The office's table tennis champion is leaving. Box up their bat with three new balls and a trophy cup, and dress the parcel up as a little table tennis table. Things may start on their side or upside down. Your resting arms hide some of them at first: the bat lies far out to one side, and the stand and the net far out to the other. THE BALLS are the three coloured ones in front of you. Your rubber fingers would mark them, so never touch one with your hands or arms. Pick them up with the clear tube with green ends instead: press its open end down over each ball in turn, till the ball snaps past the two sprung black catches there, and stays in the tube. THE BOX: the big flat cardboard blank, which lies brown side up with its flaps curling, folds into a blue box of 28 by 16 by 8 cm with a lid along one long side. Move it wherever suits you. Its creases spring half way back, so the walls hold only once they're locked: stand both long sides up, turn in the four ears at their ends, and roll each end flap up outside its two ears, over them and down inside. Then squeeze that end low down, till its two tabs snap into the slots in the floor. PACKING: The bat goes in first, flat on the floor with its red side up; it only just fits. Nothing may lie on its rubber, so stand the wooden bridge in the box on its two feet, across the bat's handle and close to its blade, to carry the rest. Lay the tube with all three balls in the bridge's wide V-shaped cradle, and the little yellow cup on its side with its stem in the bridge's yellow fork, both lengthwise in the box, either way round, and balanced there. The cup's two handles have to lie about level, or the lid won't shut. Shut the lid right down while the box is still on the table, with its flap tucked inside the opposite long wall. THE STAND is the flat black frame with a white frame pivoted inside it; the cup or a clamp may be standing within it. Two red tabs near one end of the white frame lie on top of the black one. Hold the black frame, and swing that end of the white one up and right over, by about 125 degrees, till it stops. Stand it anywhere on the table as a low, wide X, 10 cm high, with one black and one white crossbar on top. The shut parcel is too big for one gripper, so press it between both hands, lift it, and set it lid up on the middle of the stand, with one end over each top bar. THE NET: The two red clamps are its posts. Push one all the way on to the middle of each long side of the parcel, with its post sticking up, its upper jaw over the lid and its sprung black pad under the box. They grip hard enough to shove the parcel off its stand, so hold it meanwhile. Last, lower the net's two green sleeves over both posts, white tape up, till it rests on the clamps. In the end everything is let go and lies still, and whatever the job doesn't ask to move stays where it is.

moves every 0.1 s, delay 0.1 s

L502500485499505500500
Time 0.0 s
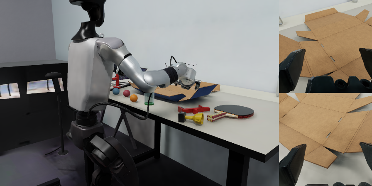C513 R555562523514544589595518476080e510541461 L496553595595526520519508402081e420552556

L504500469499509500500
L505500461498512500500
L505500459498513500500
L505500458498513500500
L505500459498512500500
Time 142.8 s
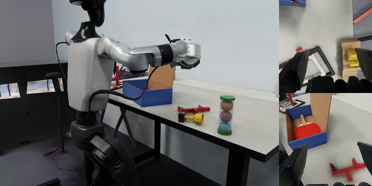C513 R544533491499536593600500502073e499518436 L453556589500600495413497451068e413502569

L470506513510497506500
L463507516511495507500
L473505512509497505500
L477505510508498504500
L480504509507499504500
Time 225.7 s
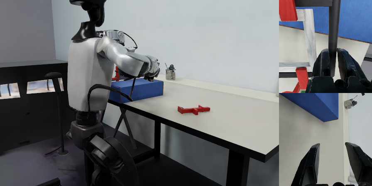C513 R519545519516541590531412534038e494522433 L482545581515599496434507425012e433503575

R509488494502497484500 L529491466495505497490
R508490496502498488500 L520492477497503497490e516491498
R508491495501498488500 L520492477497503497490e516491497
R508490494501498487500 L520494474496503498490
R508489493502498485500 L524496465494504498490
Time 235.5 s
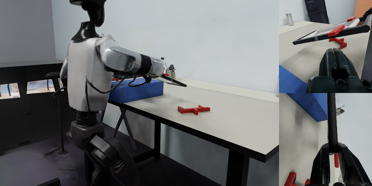C513 R520540502509528596527407525012e484517428 L498546533593506465465501406000e411551552

L497500493
L498500496
L499500498
hold
hold
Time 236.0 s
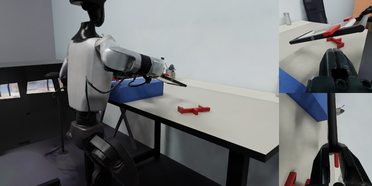C513 R520540502509528596527407525012e484517428 L497546532593506464463500407000e411551552

hold
hold
L509501496
L518501492
L524503490
L524506490501499503500
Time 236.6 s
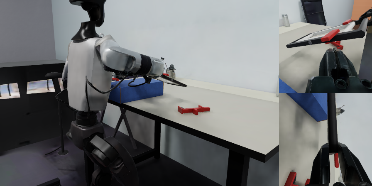C513 R520540502509528596527407525012e484517428 L502545529593504463463499407000e416553552

L518499496
L511492502
L507486507
L508480509
L510480510
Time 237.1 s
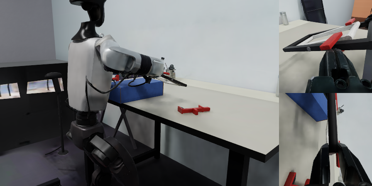C513 R520540502509527596528407524012e484517428 L507542529592508463463499407000e425554554

L511482511
L513484513
L515486515
L516489516
L516491517
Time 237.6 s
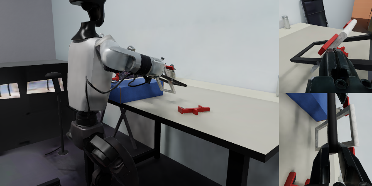C513 R520540502509528596528407524012e484517428 L513536533592508462462499407000e433552558

L517493518
L517494519
L518497519
L518498519
L518501519500498498500
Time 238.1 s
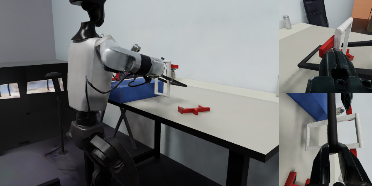C513 R520540502509528596528407525012e484517428 L519535537592508461462497408000e437550560

L517503518
L512501513
L511501512501498498500
L510501510
L510502510
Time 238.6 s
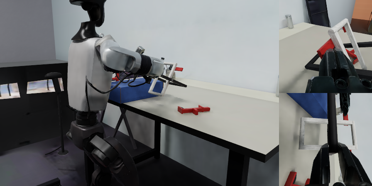C513 R520540502509528596528407525012e484517428 L523538542592508462462497408000e439550560

L507500508
L506500508
L506500507
L507501508
L507501508
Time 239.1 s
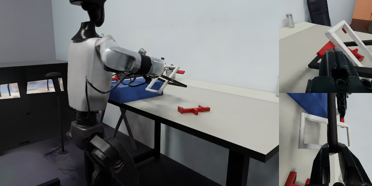C513 R520540502509528596528407525012e484517428 L525541543592508462462496408000e440550559

L507500507
L505498506
L504496506
L503496506
L503496505
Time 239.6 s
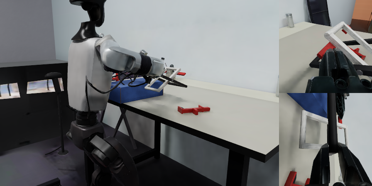C513 R521540502509528595528407525012e484517428 L526542544592507461461496408000e441550559

L503496505502498499500
L503496505
L502496505
L501498503
L500499502
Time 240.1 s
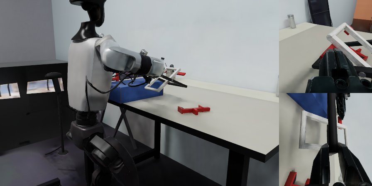C513 R520540502509528596527407525012e484517428 L527541545593507463463498407000e441550560

hold
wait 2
L491493501
L481487502501501499500
L470487508503502499514
L466492513504503501507
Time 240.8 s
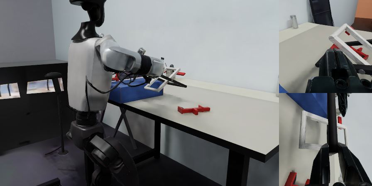C513 R520540502509528596527407525012e484518429 L522539548593508464464501407003e437548562

L470495514504503501500
R501508500500500500490 L474499517507505502507
R501516500501499500490 L474504522511506504510
R500518499 L480505521510504504507
R499523498 L480506523511504504512
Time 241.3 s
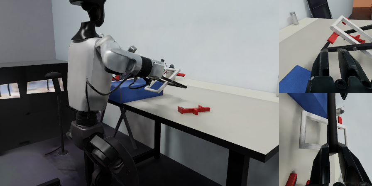C513 R520544502508527596527407524012e485521429 L509540557589520460457512411017e426543567

R498526499500498501490 L478508525513505505511
R499523499 L480507524512504504506
R498525498 L479507524512504504511
R498527498 L477508526513505504511
R499522499500499500490 L480507525512503504507
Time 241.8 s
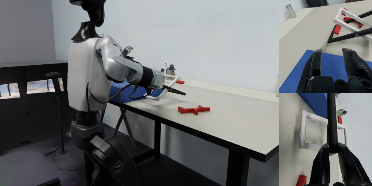C513 R520554502507526596527406523012e485527431 L500543568584535459449526418035e420537569

R498521499 L479507525512504504512
R498519499 L476508527513505505511
R498515499 L479507525512504505506
R498512499 L478507526512504505511
R498510500 L476508528514504505511
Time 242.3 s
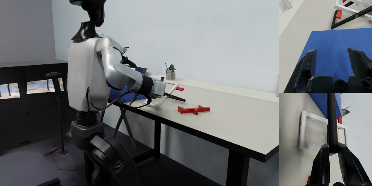C513 R520559502506526596527407523012e485531433 L493547576579547460442534426049e418533570

R499508500 L479506526513503504507
R498505500 L478506526513504504512
R498502500 L476507528515505505511
R498502500 L480506524512504504506
R499502500499500500520 L485514517511503504505
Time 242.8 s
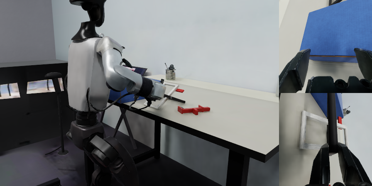C513 R520561502506525597527406523012e485533433 L484550588572560466435544438066e418531571

R498502500499500500520 L488522512510503504500
R499502500499500500516 L493530506508503503500
L497532501505502502500
L500529498504501502500
L498519499
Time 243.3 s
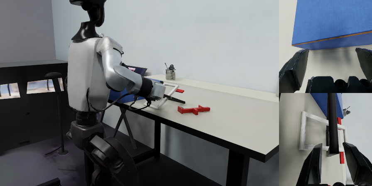C513 R520561502506525597526406523030e485533433 L482561590569566470431548446070e419533571

L498516499
L499515499501500501500
L499516498
L498513499501501501500
L498512499
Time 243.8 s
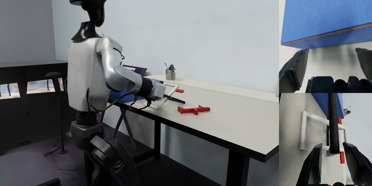C513 R520561502506526596526406523030e485533433 L482567590568568472430549448070e420535570

L498511499
L500509499501500501500
L500509499
L500506498
L499504498
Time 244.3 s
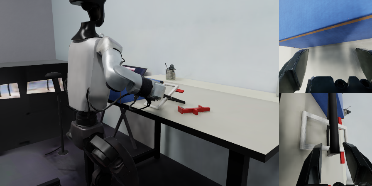C513 R520561502506526596526406523030e485533433 L483570589567569473429549449070e420536569

L498502499
L498502499
L498502499
L498502499
L498501499
hold
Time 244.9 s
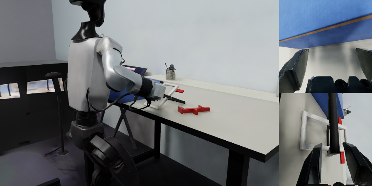C513 R520561502506526596526406523030e485533433 L482570589567569472429549449070e420537569

hold
hold
hold
hold
R499496485
R498493471
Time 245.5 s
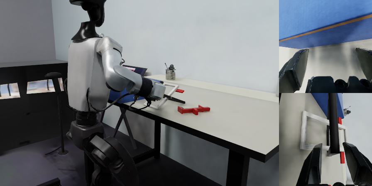C513 R520561499506526596527407524030e485531432 L482570589567569472429549449070e420537569

R499491474
R504481483501499499496
R507471487
R513464508502500500490
R517463530503500499492
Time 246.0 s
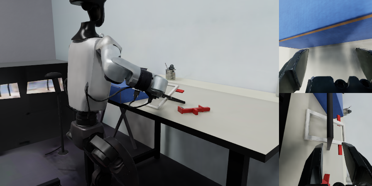C513 R522553494505529596526407526022e487524431 L482570589567569472429549449070e420537569

R517470543503501499488
R514479543503502501491
R512485541502502502495
R508491528
R507493527500502503495
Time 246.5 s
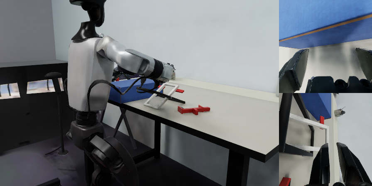C513 R527545510505526596525406524012e496520434 L482570589567569472429549449070e420537569

R508492531499502503495
R508490535499501503500
R507494534496502506495
R506497534494503509495
R503500530491504512500
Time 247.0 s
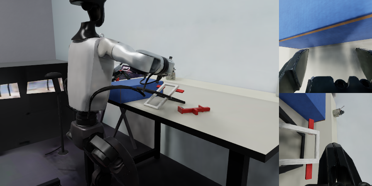C513 R531541526505531595531409528000e505521441 L482570589567569472429549449070e420537569

R501505525489506515500
R497509517487506517500
R495509513486506518500
R493509509485506518500
R493508510485507518500
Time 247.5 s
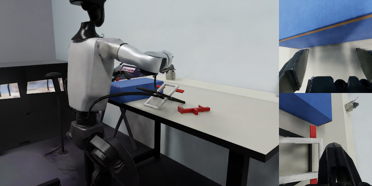C513 R529545533503550587554426541000e512522449 L482570589567569472429549449070e420537569

R493508509485507518500
R493509509485507518500
R493510509484507518500
R492509510484506518500
R491510511484507518500
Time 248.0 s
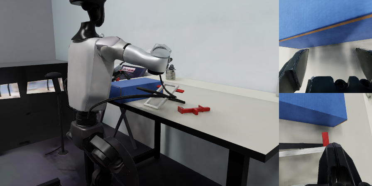C513 R524549538493567574573454549000e518522461 L482570589567569472429549449070e420537569

R491510512484508518500
R489510515484508518500
R488510517484507517500
R487510518484507517500
R486509519485507517500
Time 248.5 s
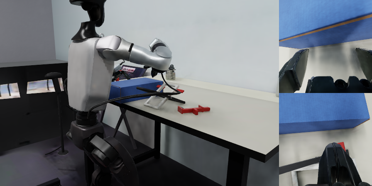C513 R517554544480578559585484550000e521523475 L482570589567569472429549449070e420537569

R489512517488507514500
R492515514491506510500
R497518510495503504500
R500517508
R502514507
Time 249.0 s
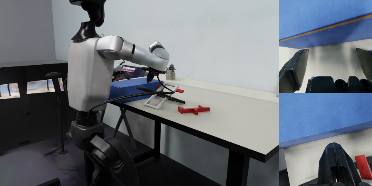C513 R512564548470583548589507545000e520526486 L482570589567569472429549449070e420537569

R504506507503500497500
R503503507503500497500
R503503506503500497500
R503503506503500497500
R503502507503500497500
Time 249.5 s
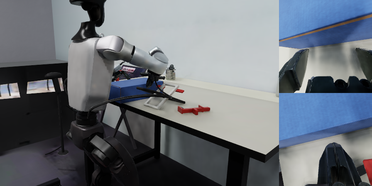C513 R512569548470583548589506544000e519528485 L482570589567569472429549449070e420537569

R503502507503499497500
R502502507503499498500
R503502507503499498500
R503499507503500497500
R503496506502500497500
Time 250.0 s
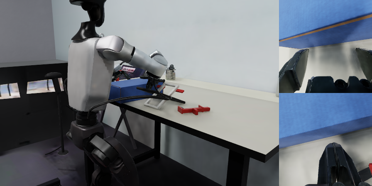C513 R512572549471582549589505545000e518530485 L482570589567569472429549449070e420537569

R502496504
R502496503
R502496504
R502496504
R502496503
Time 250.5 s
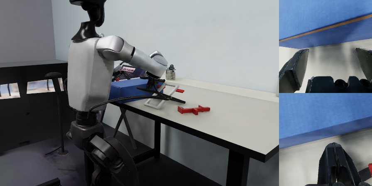C513 R512572549471582549589505544000e518530485 L482570589567569472429549449070e420537569

R502496503
R501496503
R501497502
R500498501
hold
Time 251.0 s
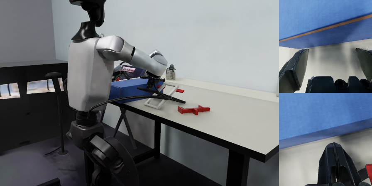C513 R512571550472582550589503545000e518530486 L482570589567569472429549449070e420537569

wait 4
R498501505501500499500 L504500496
R495502508502501499500 L507501492
R495502509 L508501492
R496502507 L507502492
R496502506 L506502492
R497501506 L505502492
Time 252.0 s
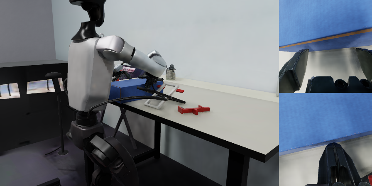C513 R510572553474582551590501544000e517531488 L485570586568569473430549449070e420537569

R495500507 L506502492
R492499508 L507501490
R491498509 L508501489
R490497508503497500500 L507500489499503498500
R490497508503496501500 L507500489498503498500
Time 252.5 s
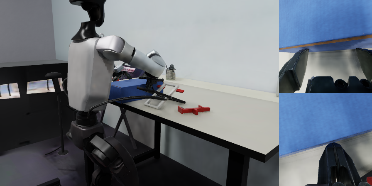C513 R512573553477583550592501540000e517531490 L485571586567571475430548447070e419537569

R489496507503496501500 L506499489498504498500
R489496507503496502500 L506499490498504498500
R488496507503496502500 L506499490498504498500
R489496507503496502500 L506499490498504498500
R489496507503496501500 L506499490498504497500
R489496507503496501500 L506499490499504497500
R489496507503496501500 L506499490499504497500
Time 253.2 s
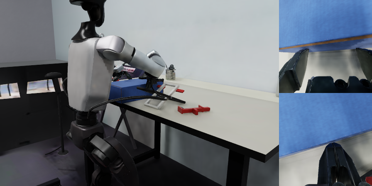C513 R512573553478583550592500540000e517531490 L485571586567570475430548447070e419537569

R489496507503495502500 L506499489499504498500
R488496507504495502500 L505499490499503498500
R488496507504495502500 L505499491499503498500
R487495507504495502500 L505499491499504498500
R487495507503495502500 L505499491499504498500
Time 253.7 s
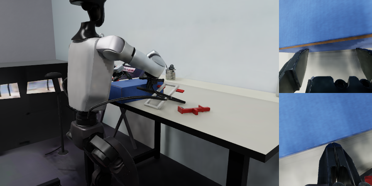C513 R512573553478584551592500539000e517531490 L485571586567570475430548447070e419537569

R487495507503495502500 L505499491499504498500
R487495507503495502500 L505499491499504498500
R487495507503495502500 L505499491499504498500
R487495507503495502500 L505499491499504498500
R487495507503495502500 L505499491499504498500
R487495507503495502500 L505499491499504498500
R485492510503495502500 L508495490499504498500
R483488512503495502500 L510492488499504498500
R481483514504495502500 L512486487499504498500
R477478516505494503500 L513480486499504497500
R476470517506493503500 L513473486499504495500
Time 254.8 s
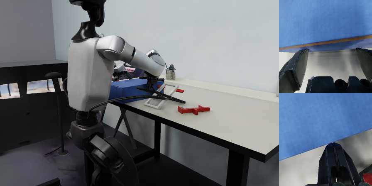C513 R514571553483586548594499535000e517529492 L486569585565573476429545445070e419536569

R473464518507491504500 L512469486499505495500
R472461516508490505500 L512465485499506494500
R471460515508489505500 L511462484499507494500
R472458513508488505500 L511460484498507493500
R473456513508488505500 L510458484498507493500
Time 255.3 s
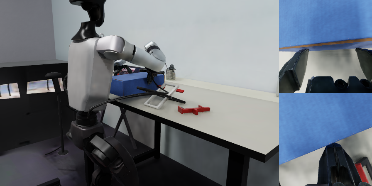C513 R514560554485586548594498533000e518524494 L486558586564574478430545444070e418531571

R474456512507488505500 L510458485498507493500
R473456511507488505500 L509458485498507493500
R474457510507488505500 L508459485498507493500
R474458510507489506500 L507459486498507493500
R475460508506489506500e500472504 L508461485498507494500
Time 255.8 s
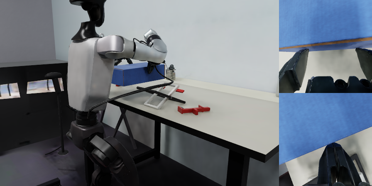C513 R514548554484585550594498533000e519516495 L486546586565573478430545444070e418526573

R477462507506489505500e500472501 L509463484498507494500
R481470501506489505500 L511470479499507495500
R483477498506490505500 L512477476499506495500e503488503
R488483493507491505500 L517484469499506495500e504491502
R490486490507491504500 L519490466498505496500
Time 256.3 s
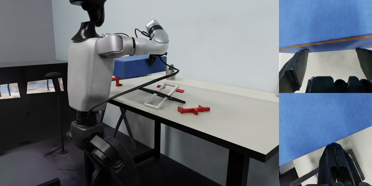C513 R517539548484584551595499531000e521509489 L489536581566572477430546445070e420521574

R494488487508492504500 L522493463498505496500
R494489487508492504500 L521494464498505496500
R493490487508492504500e503496472 L521495463498505496500
R493490487508492504500e501495472 L521495464498505497500
R494491488508492505500 L521495463499505497500
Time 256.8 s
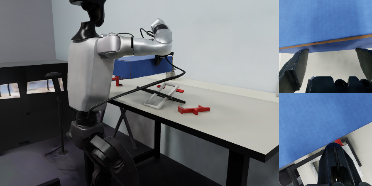C513 R525539537488583555597498525000e522508477 L497536569566571476431546445070e425520575

R493493489508491505500 L520496464499504497500
R494491489508491505500 L520496465499504497500
R494490489508491505500 L520495465500505497500
R495489490509492504500 L521494465500505496500
R496489490509492504500 L521494465500504496500
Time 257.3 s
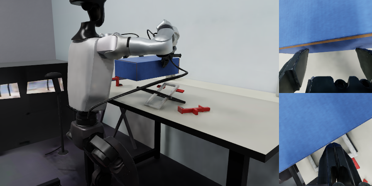C513 R532540526490581558598499519000e520507464 L503536558566571476430545444070e435521576

R496489491509491504500 L521494465500504496500
R497489491509491504500 L521493465500504496500
R497490491509491504500 L522493465500505496500
R497489490509492504500 L522492464500505496500
R498489491510492504500 L522492465500505495500
